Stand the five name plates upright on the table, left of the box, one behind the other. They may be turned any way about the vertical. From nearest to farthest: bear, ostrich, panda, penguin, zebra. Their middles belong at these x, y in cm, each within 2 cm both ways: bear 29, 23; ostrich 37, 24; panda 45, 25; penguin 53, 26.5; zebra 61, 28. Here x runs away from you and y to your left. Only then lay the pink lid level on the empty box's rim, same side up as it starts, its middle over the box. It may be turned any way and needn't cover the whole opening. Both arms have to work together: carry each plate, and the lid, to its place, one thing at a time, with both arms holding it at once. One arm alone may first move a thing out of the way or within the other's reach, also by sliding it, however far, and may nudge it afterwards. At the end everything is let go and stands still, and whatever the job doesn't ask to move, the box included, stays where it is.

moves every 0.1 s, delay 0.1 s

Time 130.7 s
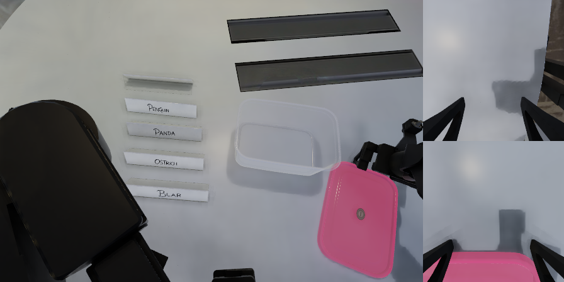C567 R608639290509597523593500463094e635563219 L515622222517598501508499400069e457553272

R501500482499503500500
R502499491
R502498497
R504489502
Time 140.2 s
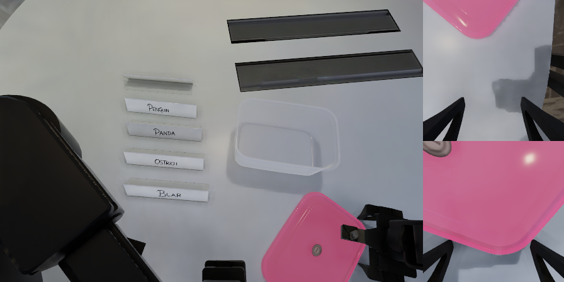C567 R587638245496600503522498598095e641557198 L510622225518598499502499400069e448551272

R489503482497504500500
R490503482497503500500
R491503484497502501500
R493503486497502500500
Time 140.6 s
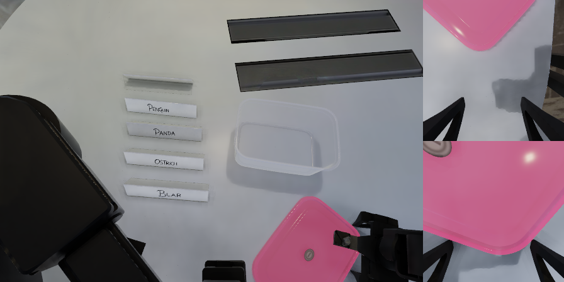C567 R583638242496600504526498596095e641557198 L510622225518598499502499400069e448551272

R495504488498502500500
R498502491
R504500493
R508492497
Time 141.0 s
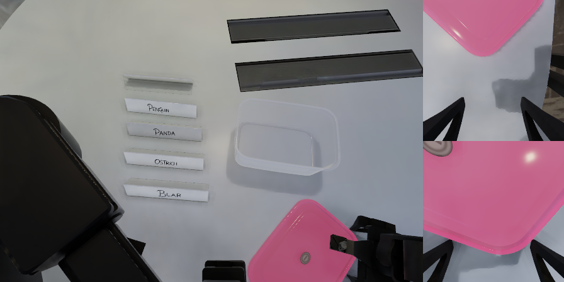C567 R581638240496600503527498596095e641557197 L510622225518598499502499400069e448551272

R510484499
R510479504
R508478506502503500500
R506486504
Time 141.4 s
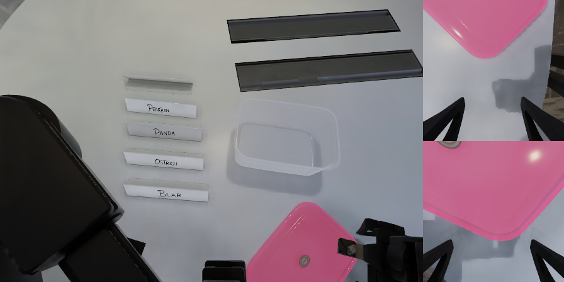C567 R583633238496600500526502596095e641556194 L510622225518598499502499400069e448551272

R505494503
R503497502
R503498502
R503498502
R503498502
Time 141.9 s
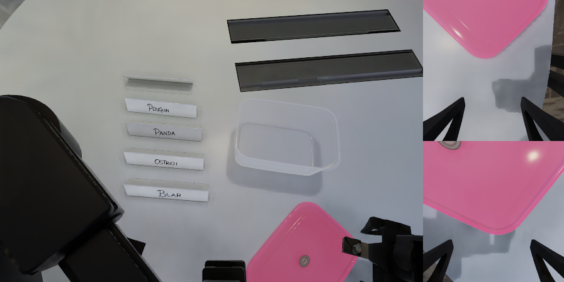C567 R583631238496600500527501596095e641555193 L510622225518598499502499400069e448551272

R503498501
R502499500
R502500500
hold
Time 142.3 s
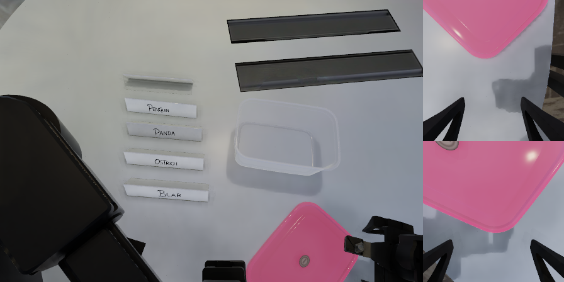C567 R584630239496600501528500596095e642555192 L510622225518598499502499400069e449551272

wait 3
R500501502500495502500 L510503503500501500500
R499501504501490504500 L521505506
R500503509502487506500 L528515510
R500504511502485507500 L530524507500501500500
R502504511502488505500 L523526505499501501523
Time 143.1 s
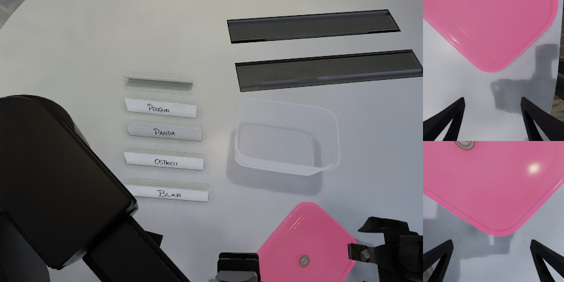C567 R583631239487599500512502599095e642555192 L518624228518598500501500400069e453552272

R500504511502490504500 L518523502499501501523
R498501508501494502500 L510513501499500500513
R499500507 L505507497e503512501
R497499504 L502503496
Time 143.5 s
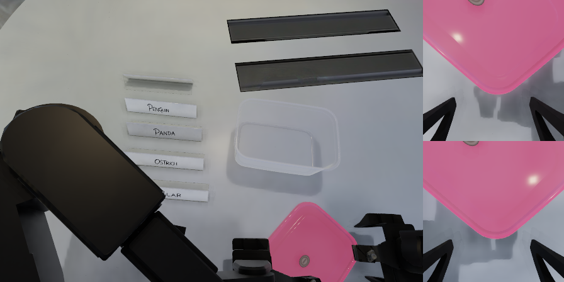C567 R584632241482598499502501600095e641555193 L523631231517598500500500400091e458556272

R497499503 L502502495
R497499503 L502501496
R497499503 L501502496
R497499502 L501502497
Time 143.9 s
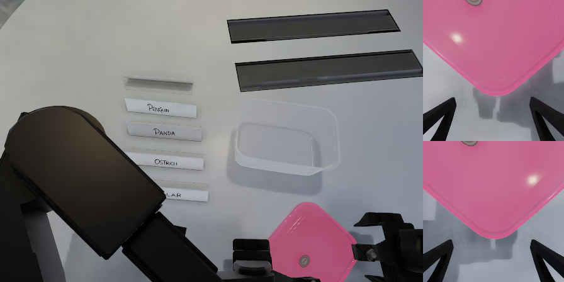C567 R584632242482598499502501600095e641555194 L523631230517598500500500400091e458557272

L501501498
hold
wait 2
R500507501 L501507498
R500512501 L501512497
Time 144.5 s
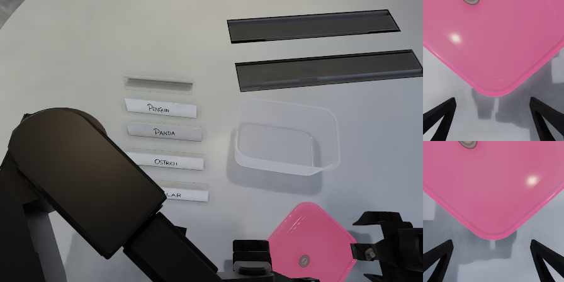C567 R583632242482598500501500600095e641555195 L524632229518598499500499400091e458558272

R500512499 L500511497
R501513495 L499510499
R502514495 L500509500
R502514494 L499509499
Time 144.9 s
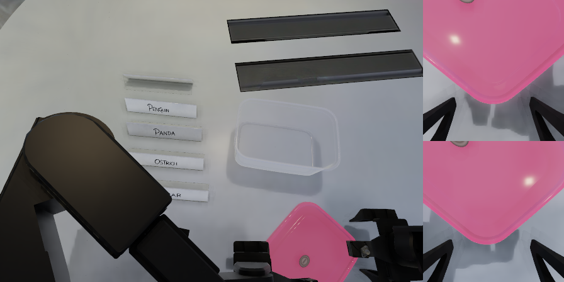C567 R583635244482598502500498600095e641556196 L524635229518598499500499400091e459561272

R502513495 L500507498e500514500
R502512495 L500507500e499514500
R502512495 L499508498
R502511494 L499505502
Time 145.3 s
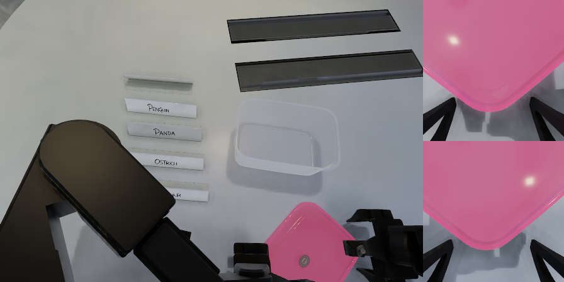C567 R583637244482598502500498600095e641556198 L524638228518598499499499400091e460565272

R502510494 L499505502
R502508494 L499503501
R501507495 L498502501e497506500
R501506495 L498502501e497506500
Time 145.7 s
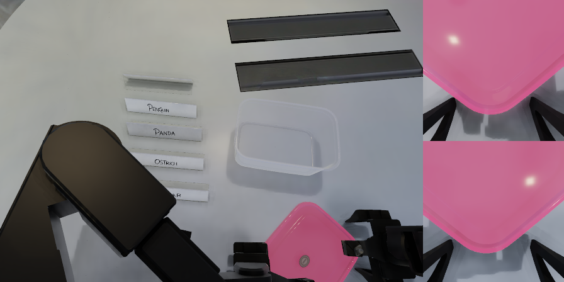C567 R583639244482598502500498600095e641557198 L524639228518598499499499400091e460566272

R502506494 L498502500
R502506494 L498502501
R502506494 L498502501
R502504496 L498501501
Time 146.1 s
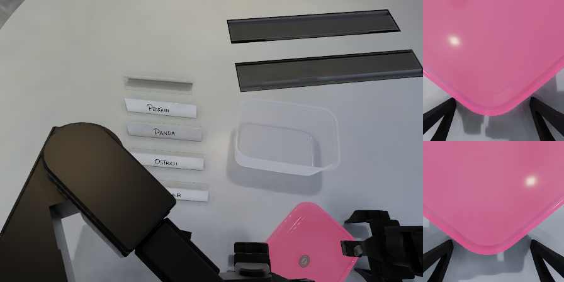C567 R583639243482598501500499600095e641557198 L525639228518598499499500400091e460567272

R501502499 L498501501
R501502499 L498501501
R501502499 L498501501
R501502498 L499501501
R501502498
R501502498
R501502498
R501502498
R501502498
R501502499
R501500499 L499499501
R501498498 L499498501
R501498499 L499498501
R501499499
R499499500500500501471 L500499501500499500475
R499499499500500501471 L501499500500499500475e499506500
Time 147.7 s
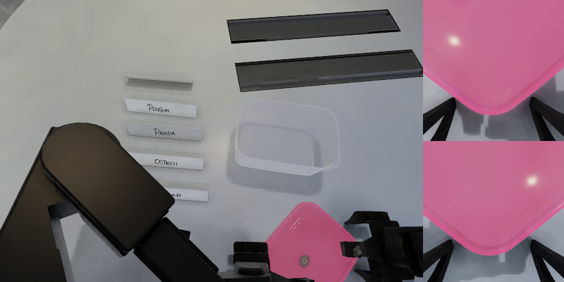C567 R583639243483598500500500600089e641557198 L524639229518598499499499400085e459567272

R497500498500500500484 L504499500500500500486e500508500
R494498498 L509500499
R492497496 L509501500
R491497496 L509501501
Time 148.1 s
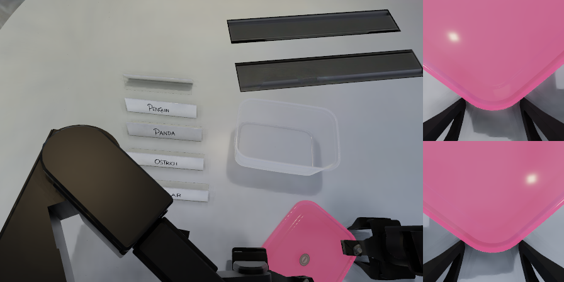C567 R584639244484599501501499600066e641557198 L523639229516599499500499400067e458568272

R491497495 L509500501
R491497495 L509500501
R491495496 L509499501
R491493496499499503500 L509497501e502506499
